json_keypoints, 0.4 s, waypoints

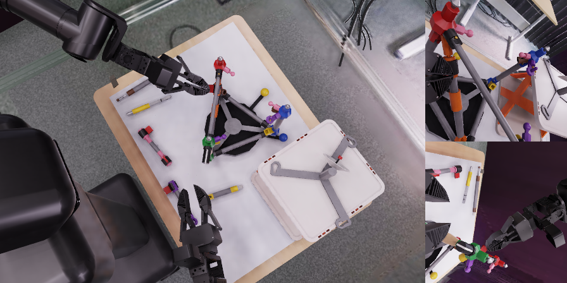R 276 -83 213, 30 92 -25, 92 -21 32, 27. L 450 142 206, 62 -53 -58, -79 -44 -43, 0. Camera 270 -193 1102, 13 21 -97, 85 -53 0
{"right": {"points": [240.0, -193.6, 242.7, 254.0, -77.9, 205.5, 297.5, -88.0, 220.5]}, "left": {"points": [375.6, 205.1, 275.9, 441.8, 137.1, 201.8, 457.5, 146.0, 210.4]}}

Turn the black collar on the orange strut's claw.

{"right": {"points": [240.0, -193.6, 242.7, 253.4, -77.8, 205.3, 298.2, -88.2, 220.7]}, "left": {"points": [384.2, 216.5, 257.6, 450.0, 148.7, 182.9, 466.2, 157.8, 191.6]}}
